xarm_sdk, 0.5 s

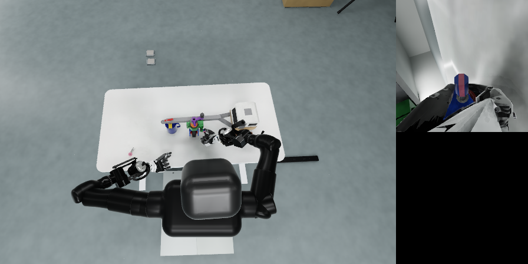R 444 -32 44, 78 48 -39, -45 1 -89, 19, tips -17 122 198, -18 161 214, -29 117 165, -49 121 160, -70 124 156. L 276 176 81, 71 -67 -22, -14 18 -97, 36, tips 19 102 206, 21 169 209, 30 114 158, 51 119 153, 72 125 149. Camera 2 26 1207, 35 -1 -94, 0 -100 1
right.set_servo_cartesian([444.1, -31.9, 43.8, -113.7, 13.3, -64.1])
right.set_gripper_position(171)
right.move_thumb(-17.4, 121.6, 197.9)
right.move_index(-17.8, 160.6, 214.1)
right.move_middle(-28.7, 117.2, 164.8)
right.move_ring(-49.4, 121.1, 159.9)
right.move_little(-69.8, 124.1, 155.5)
left.set_servo_cartesian([275.7, 176.0, 81.0, -102.7, 1.8, -134.0])
left.set_gripper_position(304)
left.move_thumb(19.0, 102.3, 206.4)
left.move_index(20.8, 168.5, 209.1)
left.move_middle(30.2, 114.3, 157.6)
left.move_ring(51.0, 119.3, 153.0)
left.move_little(71.7, 124.6, 148.8)

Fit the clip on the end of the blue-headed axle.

right.set_servo_cartesian([443.9, -31.5, 43.7, -113.7, 13.3, -64.0])
right.set_gripper_position(0)
right.move_thumb(-17.3, 121.0, 198.1)
right.move_index(-17.8, 160.8, 214.2)
left.set_servo_cartesian([268.5, 221.7, 73.7, -115.7, 17.0, -143.8])
left.set_gripper_position(293)
left.move_thumb(19.0, 102.6, 206.4)
left.move_index(20.8, 168.4, 209.1)
left.move_middle(30.1, 114.3, 157.4)
